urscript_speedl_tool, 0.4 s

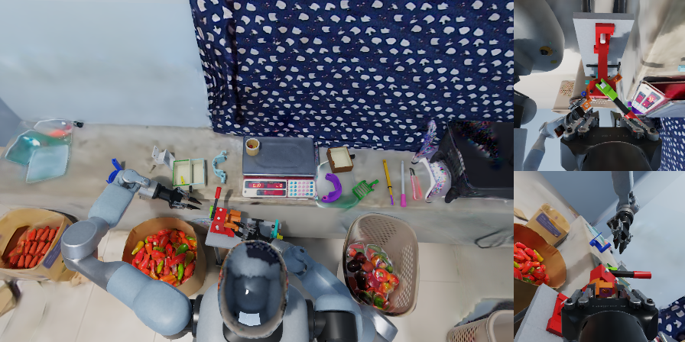R -98 1231 478, -83 17 52, 23 -75 62, 34. L -245 1181 549, 88 45 -15, 17 1 99, 22. Camera 1334, 0 85 52, 100 0 0

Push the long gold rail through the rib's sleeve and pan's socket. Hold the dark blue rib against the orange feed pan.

speedl(in_tool([-0.001, 0.000, -0.032, 0.01, 0.00, 0.00]), a=5) # right
rq_move(167) # right
speedl(in_tool([-0.008, 0.006, -0.010, -0.07, -0.08, -0.12]), a=5) # left
rq_move(152) # left
